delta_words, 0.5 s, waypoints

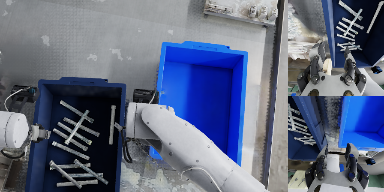R 12 1029 112, -1 100 -5, 100 0 -6, 57. L -303 1029 134, 4 99 9, 99 -3 -10, 57. Camera 1200, 0 97 23, 100 0 0

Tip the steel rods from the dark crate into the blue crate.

R left 82 down 13 near 4 tipaway 0 close 1 L left 15 down 12 near 10 tipnear 8 ccw 3 tipleft 2 close 1
